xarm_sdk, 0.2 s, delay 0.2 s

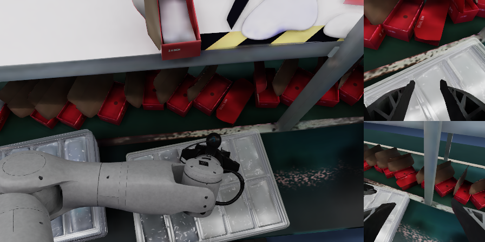R 251 -402 353, 74 33 -59, 38 -92 -3, 82. L 350 -84 105, 55 -27 -79, -36 -93 6, 39. Camera 109 30 877, 40 -3 -92, -9 -100 0
right.set_servo_cartesian([251.1, -401.8, 352.9, -176.9, -53.9, 19.9])
right.set_gripper_position(850)
left.set_servo_cartesian([349.7, -83.7, 105.1, 175.6, -37.4, -18.7])
left.set_gripper_position(406)

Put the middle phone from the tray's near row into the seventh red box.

left.set_servo_cartesian([252.2, -32.3, 110.9, 175.8, -20.6, -1.5])
left.set_gripper_position(598)
